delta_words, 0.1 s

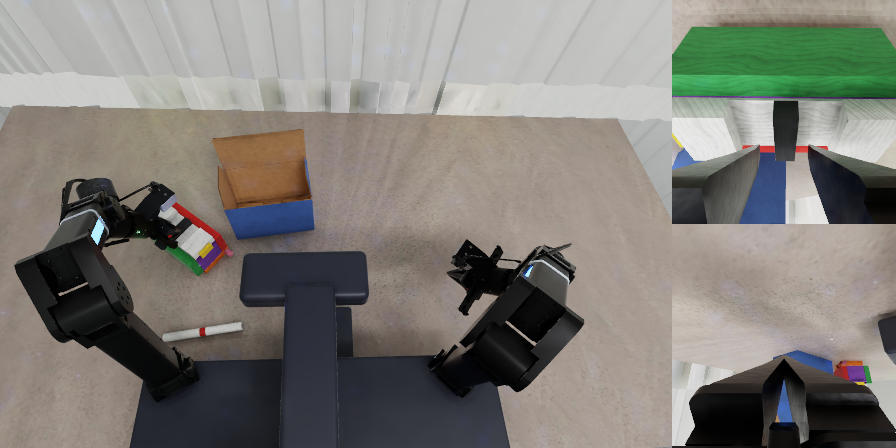R 267 811 327, -56 71 42, -60 -1 -80, 0. L -382 818 447, 32 85 42, -81 1 59, 36. Camera 945, 1 87 49, 100 -1 0

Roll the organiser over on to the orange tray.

R right 0 tipaway 0 L right 6 down 19 away 10 tipaway 0 close 4
